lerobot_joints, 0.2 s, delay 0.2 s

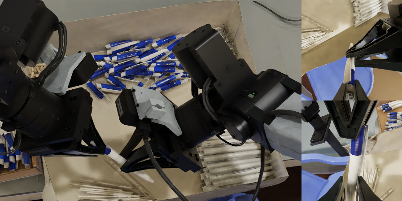R joints 29 98 64 -27 -60 -33, 249 -23 163, -22 87 -44, 93 5 -36, 16. L joints -36 120 121 -90 37 -21, 268 19 209, -33 -50 -80, -15 -81 57, 8. Camera 122 -28 856, 29 -6 -96, -20 -98 0
{"right_j1.pos": 29.4, "right_j2.pos": 97.6, "right_j3.pos": 64.2, "right_j4.pos": -27.4, "right_j5.pos": -60.3, "right_j6.pos": -33.5, "right_grip.pos": 16, "left_j1.pos": -35.5, "left_j2.pos": 120.2, "left_j3.pos": 121.1, "left_j4.pos": -89.9, "left_j5.pos": 36.6, "left_j6.pos": -20.8, "left_grip.pos": 8}

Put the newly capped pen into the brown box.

{"right_j1.pos": 24.9, "right_j2.pos": 99.1, "right_j3.pos": 70.2, "right_j4.pos": -44.7, "right_j5.pos": -56.1, "right_j6.pos": -43.9, "right_grip.pos": 15, "left_j1.pos": -34.8, "left_j2.pos": 116.0, "left_j3.pos": 115.4, "left_j4.pos": -83.7, "left_j5.pos": 36.3, "left_j6.pos": -23.9, "left_grip.pos": 0}
